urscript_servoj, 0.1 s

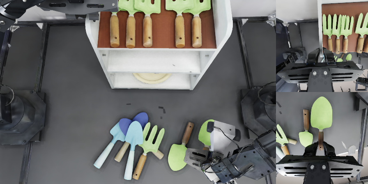R joints 33 7 29 -2 61 142, -167 -197 61, 9 -8 -99, -31 -95 5, 19. L joints 13 8 -40 22 116 -64, 152 119 396, 34 1 -94, -3 -100 -3, 11. Camera -160 3 791, 31 2 -95, -1 -100 -2
servoj([0.5810, 0.1180, 0.5004, -0.0311, 1.0701, 2.4710]) # right
rq_move(176) # right
servoj([0.2198, 0.1460, -0.6926, 0.3776, 2.0178, -1.1221]) # left
rq_move(210) # left

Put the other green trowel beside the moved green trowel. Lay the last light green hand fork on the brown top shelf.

servoj([0.5886, 0.1765, 0.5321, -0.0239, 1.0310, 2.4838]) # right
rq_move(255) # right
rq_move(255) # left
